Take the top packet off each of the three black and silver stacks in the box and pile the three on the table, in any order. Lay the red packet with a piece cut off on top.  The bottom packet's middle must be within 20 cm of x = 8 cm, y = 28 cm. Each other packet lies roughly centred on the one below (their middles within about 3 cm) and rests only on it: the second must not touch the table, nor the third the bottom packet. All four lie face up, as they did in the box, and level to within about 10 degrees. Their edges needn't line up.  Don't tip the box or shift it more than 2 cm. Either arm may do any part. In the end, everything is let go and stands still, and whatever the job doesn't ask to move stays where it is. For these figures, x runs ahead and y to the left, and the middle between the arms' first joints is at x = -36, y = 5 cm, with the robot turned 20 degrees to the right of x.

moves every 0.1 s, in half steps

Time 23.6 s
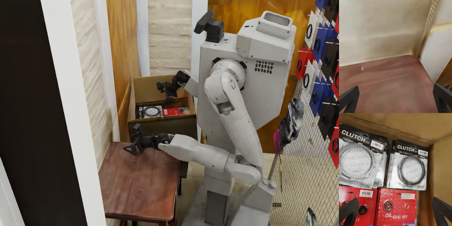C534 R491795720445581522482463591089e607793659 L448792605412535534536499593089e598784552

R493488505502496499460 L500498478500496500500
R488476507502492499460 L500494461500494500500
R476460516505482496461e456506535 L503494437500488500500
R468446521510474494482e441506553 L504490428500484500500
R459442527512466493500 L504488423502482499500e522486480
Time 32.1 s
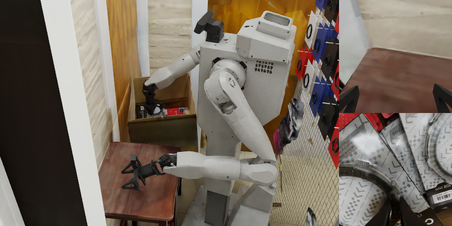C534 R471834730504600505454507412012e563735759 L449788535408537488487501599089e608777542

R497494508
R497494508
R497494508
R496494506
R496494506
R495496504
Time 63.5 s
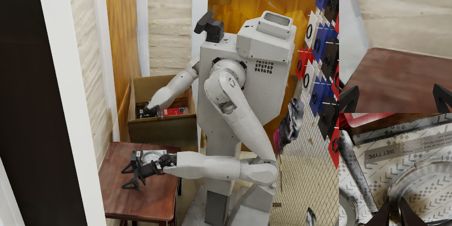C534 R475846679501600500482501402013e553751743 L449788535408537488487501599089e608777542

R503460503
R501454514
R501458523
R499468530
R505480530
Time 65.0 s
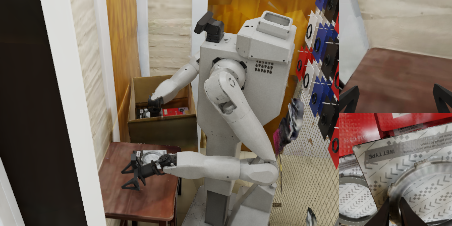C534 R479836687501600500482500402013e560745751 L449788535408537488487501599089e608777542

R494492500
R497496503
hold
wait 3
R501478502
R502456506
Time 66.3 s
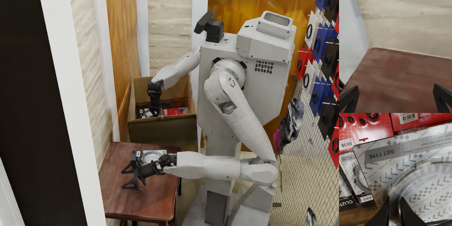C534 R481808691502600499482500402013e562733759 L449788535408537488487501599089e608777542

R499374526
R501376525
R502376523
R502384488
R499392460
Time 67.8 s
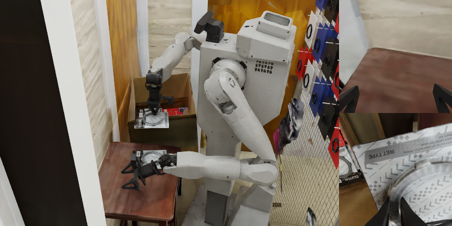C534 R482771637501600500481500402013e521717739 L449788535408537488487501599089e608777542

R502504347e404504377
R502508340e406506365
R501536345e420520364
R503562348e436536364
R504592380e462556388
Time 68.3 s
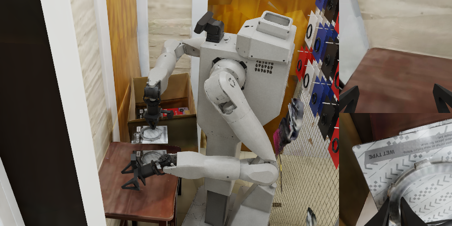C534 R481776610499600500481499402013e507719717 L449788535408537488487501599089e608777542

R506614412e487574413
R514608454
R512586487
R496558501e522554491
R490540497e524554490
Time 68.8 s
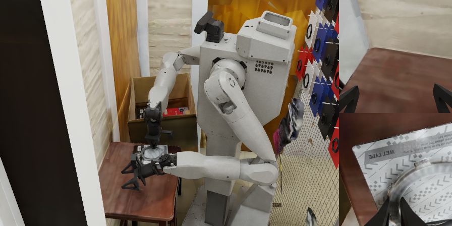C534 R481797601499600500482500402013e507733707 L449788535408537488487501599089e608777542

R502532495
R512532497
R504518499
R495504498e507516495
R496500500e507514495
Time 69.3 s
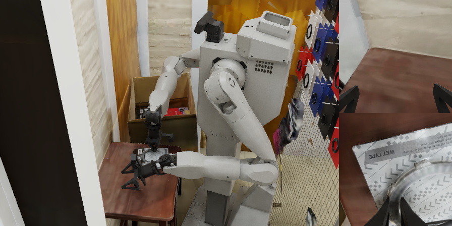C534 R482801600500600500482500402013e510738706 L449788535408537488487501599089e608777542

hold
R504508500
R503506501
hold
hold
hold
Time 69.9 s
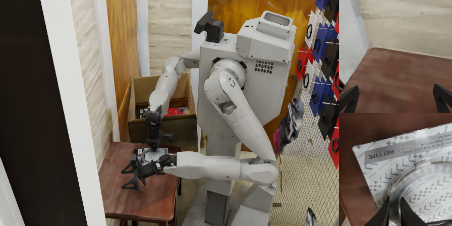C534 R482802601501600500482500402013e510739706 L449788535408537488487501599089e608777542

R500500500500502500524
R500498500500502500524
R500496500500500500519
R500496500
R500476500502500499508e502504499
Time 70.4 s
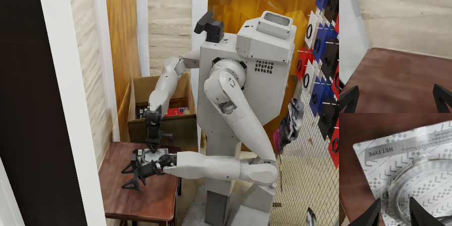C534 R482801601501600500481500402036e510739706 L449788535408537488487501599089e608777542

R500454500502500499508e498496501
R504428499498500501505
R507416508
R507408540502500499500
R505404567501500497500e490416568
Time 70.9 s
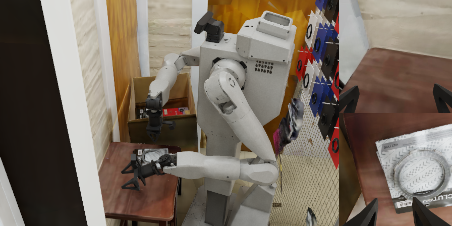C534 R484784602502600499482500402042e509735708 L449788535408537488487501599089e608777542

R512438603500500489500e510416597
R513460626500498485500e531426612
R515480642502498482500e553446619
R521496646502498478500e565456616
R525500645501498476500e573460609
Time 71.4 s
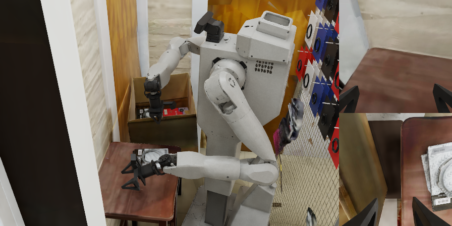C534 R489774630517598499486502401042e517719733 L449788535408537488487501599089e608777542

R525500645500498478500e577462603
R523496646500500478500e581462597
R524496648500498478500e585462589
R526500647501498476500e586466582
R526500642501498476500
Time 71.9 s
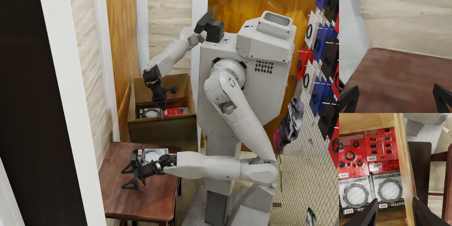C534 R496774662537593500491503400042e535712752 L449788535408537488487501599089e608777542

R527522629500500478500
R530542615501500480500
R540576579500500478500
R546604546499500477500
R547620511499498477500
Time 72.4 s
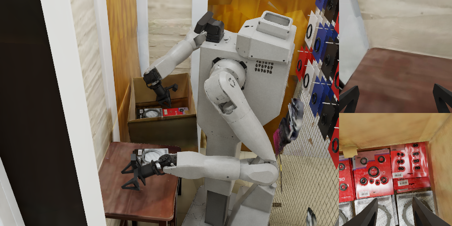C534 R504790684553585500493505400042e548715760 L449788535408537488487501599089e608777542

R544622491498496477500
R540620482498494477500
R538618483498494479500
R537612485500496485500e505582464
R535604486500498489500e515580466
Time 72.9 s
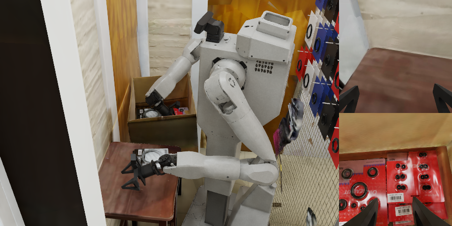C534 R513818682565576502497505400042e547731753 L449788535408537488487501599089e608777542

R535596486499500492500
R532584489
R524560490
R516544492
R507528495
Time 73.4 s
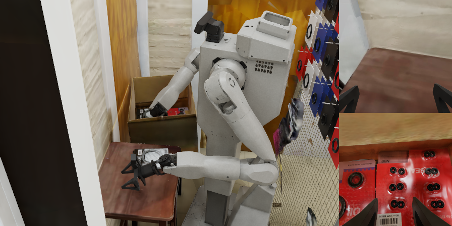C534 R520834680568574502497505400042e550742748 L449788535408537488487501599089e608777542

R505520496e510520492
R503510497e509514494
R506508498
R506506500
R503504501
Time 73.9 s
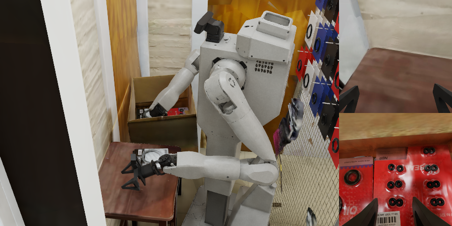C534 R519835680567574501497504400042e551744747 L449788535408537488487501599089e608777542

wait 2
R506506500
R509512501500498500500
R513514499
R512510497
R508512499
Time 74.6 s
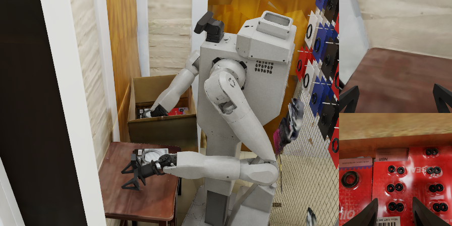C534 R521837680567574502498504400042e552745747 L449788535408537488487501599089e608777542

R502514499
R501518502
R501512497
R502508495
R501508497
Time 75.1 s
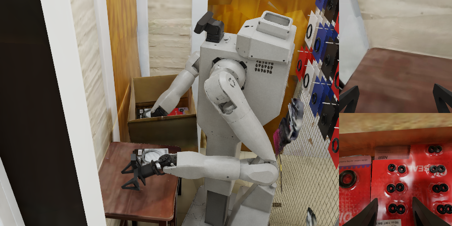C534 R521840680567574502498505400042e552747746 L449788535408537488487501599089e608777542

R501512497
R502512499
R501512497
R501512497
R501512497
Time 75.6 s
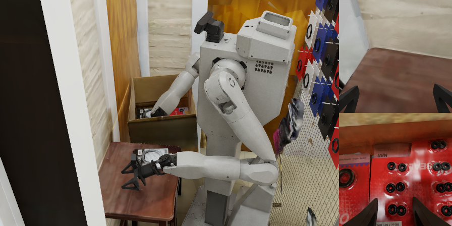C534 R521842680567574502498505400042e552747745 L449788535408537488487501599089e608777542

R500500500
R500500500
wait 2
R500500500
R500498500
R500498500500500500460
R500498500500500500460
R499500498500500500473
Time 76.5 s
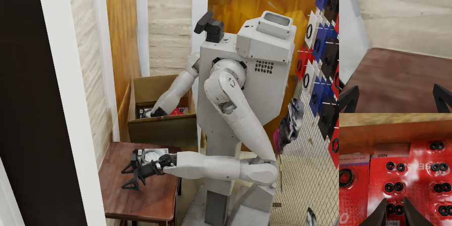C534 R521842680567574502497504400021e552747745 L449788535408537488487501599089e608777542

R500500500500500500480
R503500501500500500480
R503502501500500500480
R502490499
R500476500
R486470501
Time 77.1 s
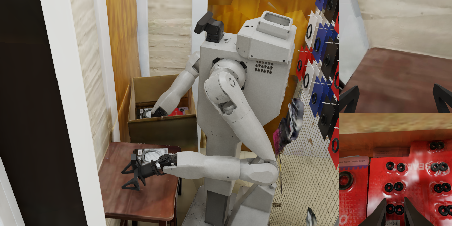C534 R522840679568574502499504400021e551747746 L449788535408537488487501599089e608777542

R469470508
R449478518
R441484525
R444488522
R459490512
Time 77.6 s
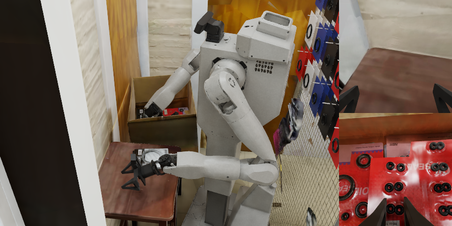C534 R511836684568574502498504400021e547742746 L449788535408537488487501599089e608777542

R466470511
R464448517
R470460516
R480480508
R496496501
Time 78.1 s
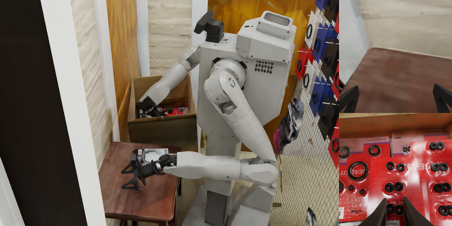C534 R504828687566575501497504400021e543738747 L449788535408537488487501599089e608777542

R509504501
R506502500
hold
hold
R496498500
R496498501
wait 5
R495478504500504500490
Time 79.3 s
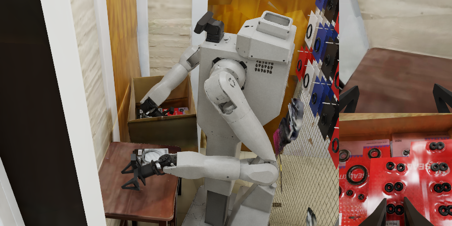C534 R506829686568574501498504400021e543737747 L449788535408537488487501599089e608777542

R492456507502506499490
R487426516503514501490
R478406521503520503490
R477388528504524500490
R476380533504526500490
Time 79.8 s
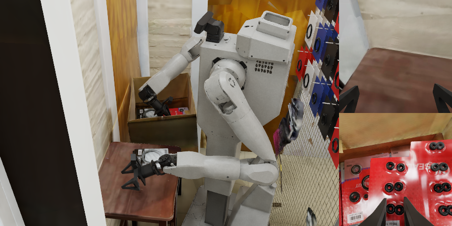C534 R504812689568573493485505401021e545727754 L449788535408537488487501599089e608777542

R473370530505528502490
R476370531505528502490
R474372527505528502490
R476374520506528500490
R473390481504528500490
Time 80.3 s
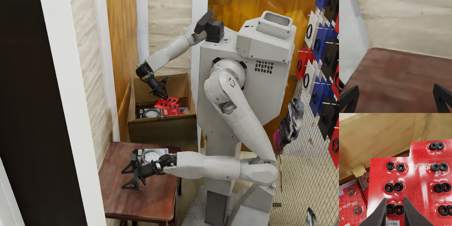C534 R498778694565573478459509409021e548706762 L449788535408537488487501599089e608777542

R469402443505528502490
R472440401503522501490e469516480
R478478380502516499490e452544465
R487510363500510496490
R497520361500500494490
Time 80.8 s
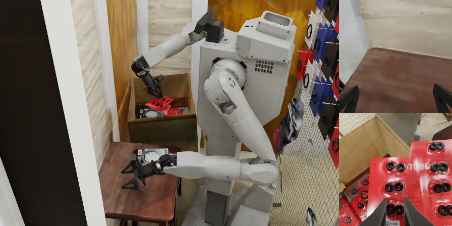C534 R490766673559574468443510419021e541706759 L449788535408537488487501599089e608777542

R488508367
R480498368e423540429
R475496370e426542422
R482504367
R490514371
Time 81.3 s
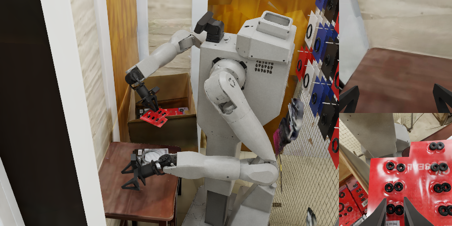C534 R485767638560574468444511418021e521714740 L449788535408537488487501599089e608777542

R485506368
R482502367
R481504365e439530395
R483530375e452544394
R490558381
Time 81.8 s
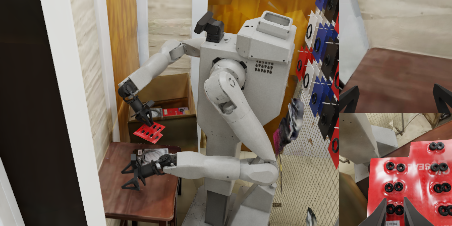C534 R479770608559574468444510418020e507720718 L449788535408537488487501599089e608777542

R497588415
R501598444
R502590473
R500580489e519564473
R502560493e520558479
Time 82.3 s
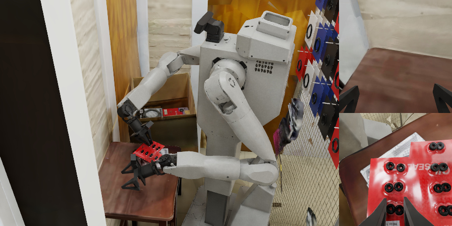C534 R479791599560574469444511418020e506732705 L449788535408537488487501599089e608777542

R507548491
R509536494
R500520494
R496508495
R499506496e504512494
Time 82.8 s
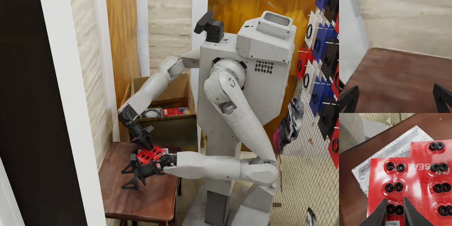C534 R480797598561573469444511418020e508737703 L449788535408537488487501599089e608777542

R499502496e505510496
R501506497
hold
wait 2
R502500499502500499523
R502498499500500500523
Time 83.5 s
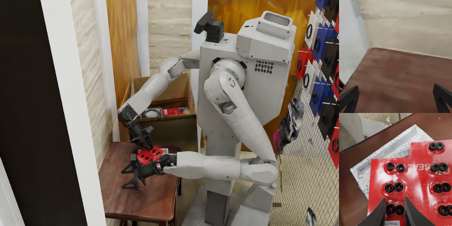C534 R479797598560573469444511418031e509738703 L449788535408537488487501599089e608777542

R501496497500500500520
R500494500
R500478500
R500464500
R501446497
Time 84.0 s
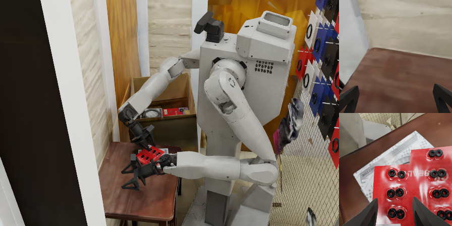C534 R481794597561573469445511417042e508737703 L449788535408537488487501599089e608777542

R496432500
R495432504
R495438504
R499450503
R499458503
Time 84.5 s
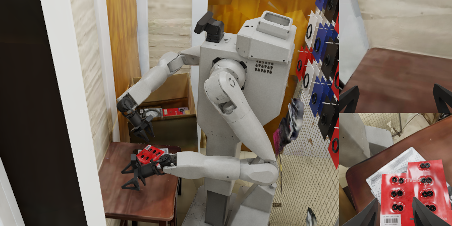C534 R480779597561573469445511418042e506731705 L449788535408537488487501599089e608777542

R501476502
R500492504e494482507
Re495486504
R497498503
R499496503
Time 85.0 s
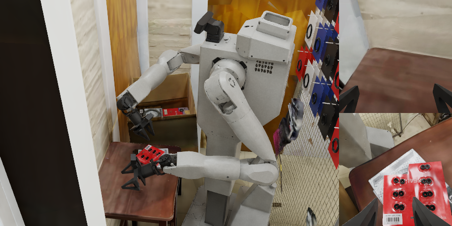C534 R480777597561573469444511418042e505729706 L449788535408537488487501599089e608777542

hold
hold
hold
hold
hold
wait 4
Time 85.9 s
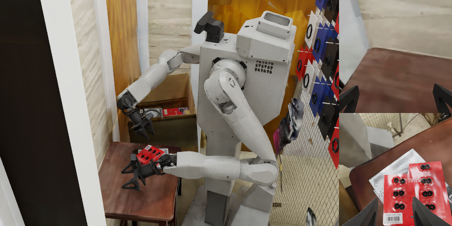C534 R480777598561573469444511418042e505728706 L449788535408537488487501599089e608777542

hold
hold
hold
hold
hold
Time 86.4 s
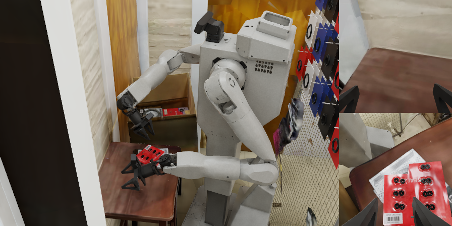C534 R480777598561573469445511418042e505728706 L449788535408537488487501599089e608777542

hold
hold
hold
hold
